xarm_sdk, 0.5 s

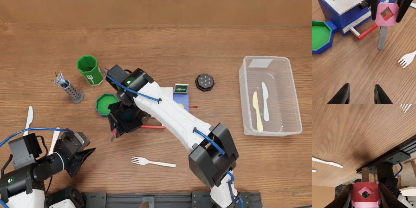R 218 101 166, -40 46 -79, -79 -61 5, 26. L 171 188 151, 48 -57 -66, -73 -68 7, 26. Camera 53 -32 861, 35 1 -94, -1 -100 -1
right.set_servo_cartesian([218.1, 101.1, 166.1, 176.4, 37.7, -54.6])
right.set_gripper_position(240)
left.set_servo_cartesian([171.3, 188.4, 150.6, 174.1, -48.1, -42.3])
left.set_gripper_position(240)

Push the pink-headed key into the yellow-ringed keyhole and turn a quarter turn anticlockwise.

right.set_servo_cartesian([254.5, 39.8, 194.5, 179.0, 34.2, -56.8])
right.set_gripper_position(179)
left.set_servo_cartesian([181.1, 221.8, 170.7, 177.3, -46.6, -36.7])
left.set_gripper_position(242)
